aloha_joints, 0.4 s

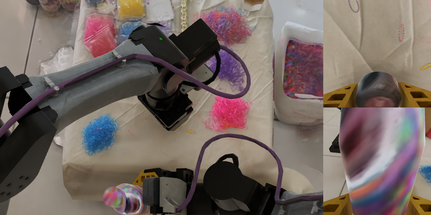R joints 66 100 18 60 -24 -13, 90 57 286, -2 95 -33, 100 5 7, 47. L joints -47 118 86 -56 2 -1, 264 23 254, 0 -4 -100, -72 -69 3, 39. Camera 1 3 1080, 31 3 -95, 6 -100 -1
[-0.815, 2.053, 1.496, -0.980, 0.028, -0.011, 0.41, 1.152, 1.741, 0.321, 1.056, -0.418, -0.230, 0.51]

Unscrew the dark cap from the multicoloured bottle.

[-0.802, 2.097, 1.476, -0.966, 0.006, -0.005, 0.00, 1.152, 1.741, 0.321, 1.056, -0.418, -0.230, 0.04]
